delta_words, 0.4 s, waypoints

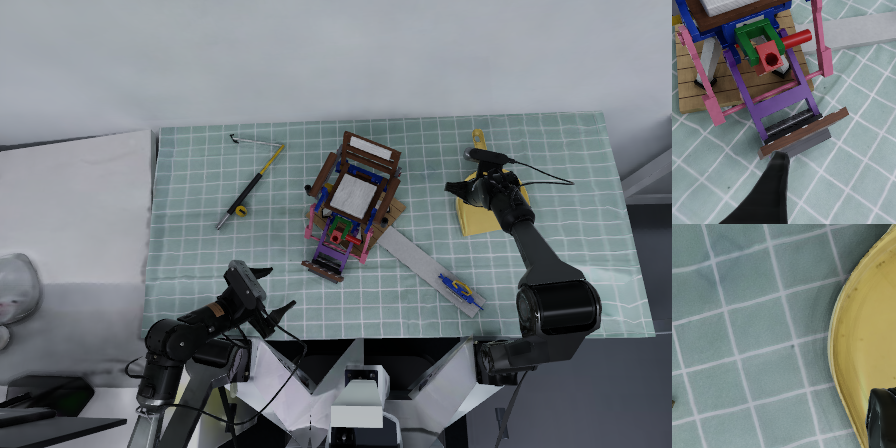R 261 952 368, 2 95 32, 97 6 -22, 0. L -168 819 126, 62 64 45, 59 1 -81, 76. Camera 1062, -6 95 30, 100 6 0

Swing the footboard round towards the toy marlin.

R right 9 down 55 away 11 tipnear 6 cw 1 tipright 1 L right 0 tipaway 0 open 1
